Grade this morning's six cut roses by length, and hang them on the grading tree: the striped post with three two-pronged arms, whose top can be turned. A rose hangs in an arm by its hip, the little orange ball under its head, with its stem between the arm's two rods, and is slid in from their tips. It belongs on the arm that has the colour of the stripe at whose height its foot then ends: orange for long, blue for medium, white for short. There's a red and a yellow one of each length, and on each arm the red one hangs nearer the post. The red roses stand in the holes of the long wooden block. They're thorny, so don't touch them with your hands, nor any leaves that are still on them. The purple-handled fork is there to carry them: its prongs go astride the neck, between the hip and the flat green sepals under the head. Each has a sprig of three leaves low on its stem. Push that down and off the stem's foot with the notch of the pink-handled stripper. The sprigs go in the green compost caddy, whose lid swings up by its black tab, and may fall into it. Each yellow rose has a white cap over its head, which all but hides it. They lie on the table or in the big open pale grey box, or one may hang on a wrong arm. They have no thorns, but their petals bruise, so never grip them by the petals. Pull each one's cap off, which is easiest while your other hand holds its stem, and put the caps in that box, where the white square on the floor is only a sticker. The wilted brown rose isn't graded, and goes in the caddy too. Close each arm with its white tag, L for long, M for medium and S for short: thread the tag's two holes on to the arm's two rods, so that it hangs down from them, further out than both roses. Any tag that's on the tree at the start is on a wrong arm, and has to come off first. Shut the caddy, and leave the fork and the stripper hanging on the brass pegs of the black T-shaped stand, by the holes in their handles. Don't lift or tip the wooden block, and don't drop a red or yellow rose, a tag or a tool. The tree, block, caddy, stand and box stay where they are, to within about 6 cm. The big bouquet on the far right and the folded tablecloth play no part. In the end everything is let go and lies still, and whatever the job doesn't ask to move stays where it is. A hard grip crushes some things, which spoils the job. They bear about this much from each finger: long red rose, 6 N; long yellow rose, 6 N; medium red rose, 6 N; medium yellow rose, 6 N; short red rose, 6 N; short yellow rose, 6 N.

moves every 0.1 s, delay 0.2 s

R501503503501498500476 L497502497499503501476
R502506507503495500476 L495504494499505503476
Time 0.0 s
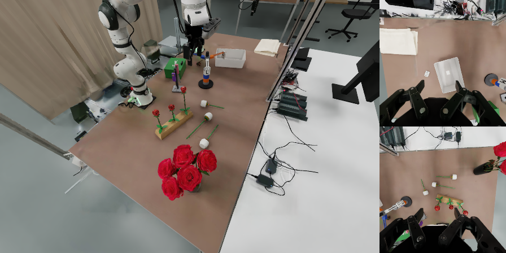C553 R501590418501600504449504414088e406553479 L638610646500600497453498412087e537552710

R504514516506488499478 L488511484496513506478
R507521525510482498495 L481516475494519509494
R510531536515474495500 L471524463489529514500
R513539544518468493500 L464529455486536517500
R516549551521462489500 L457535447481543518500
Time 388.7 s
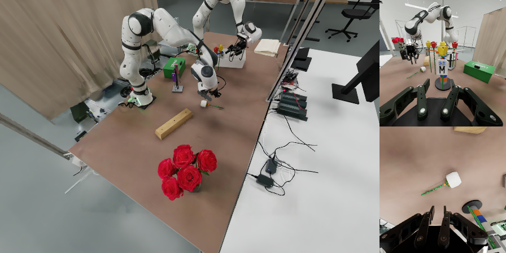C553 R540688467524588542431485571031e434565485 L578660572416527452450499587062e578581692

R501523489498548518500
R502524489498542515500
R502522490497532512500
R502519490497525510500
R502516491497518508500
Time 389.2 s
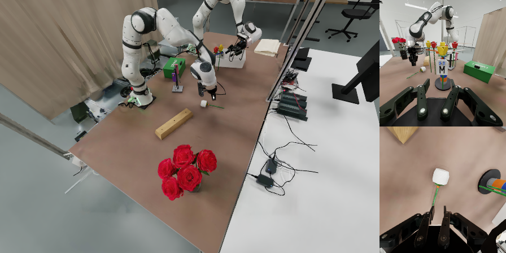C553 R540693466526593527498473596031e435565491 L578660572416527452450499587062e578581692

R502514491497514506500
R501511492497507505500
R501508493497502504500
R501507494497499503500
R501506494496498503500
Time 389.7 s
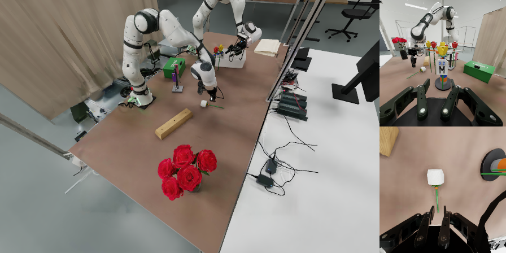C553 R541697465526594521523473593031e437567494 L578660572416527452450499587062e578581692

R501506495496498502500
R501506495496497502500
R501506495496497503500
R500506495497497503500
R500506495497497503500
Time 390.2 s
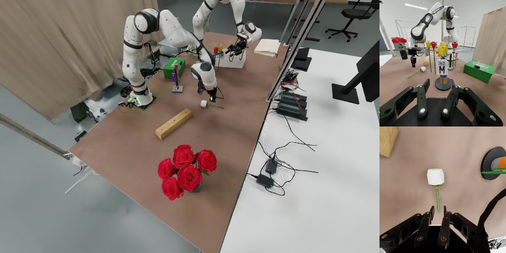C553 R541697464526594521525473593031e437567494 L578660572416527452450499587062e578581692

R500506495497497503500
R500506496497497503500
R500506496497497503500
R501506497497497502500
R502505497498498502500
R502505497498498502500
R502504497498498502500
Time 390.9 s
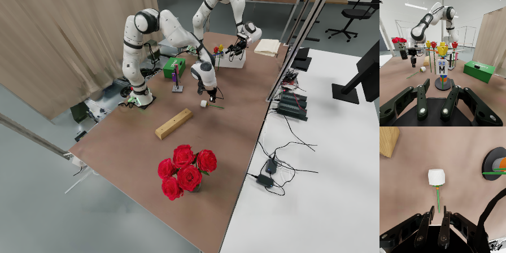C553 R540697464526595520524474593031e437567495 L578660572416527452450499587062e578581692

R502504497498498502500
R502504497498498502500
R502504497498498502500
R502504497498498502500
R502504498498498502500
R503503499
R503502500
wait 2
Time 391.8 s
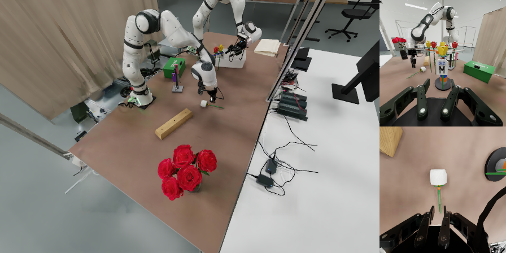C553 R541698463524595518523476594031e438568495 L578660572416527452450499587062e578581692

hold
hold
hold
hold
hold
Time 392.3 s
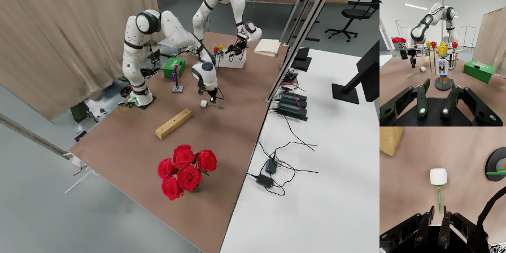C553 R541698463524595518523476594031e439568495 L578660572416527452450499587062e578581692

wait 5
R501505501
R502512501
R505525503500501500500
R509536505
R512539505501502498500
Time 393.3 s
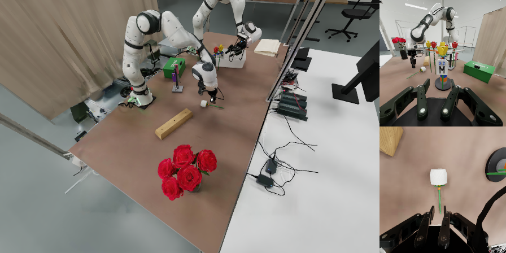C553 R541700463522596518523477594031e440569496 L578660572416527452450499587062e578581692

R514538503500502497500
R513532501500501497500
R513526501500501496500
R512518501500500496500
R511514501501500496500
